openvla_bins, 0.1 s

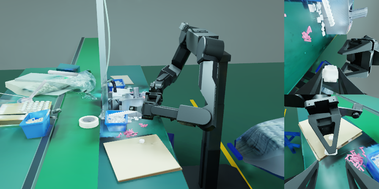R 51 72 1907, -27 68 -68, -95 -9 28, 50. L 40 96 1870, 7 9 99, 12 -99 8, 26. Camera 877, 0 -94 -34

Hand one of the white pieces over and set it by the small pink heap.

128 128 128 128 128 128 126 128 128 128 128 128 128 37
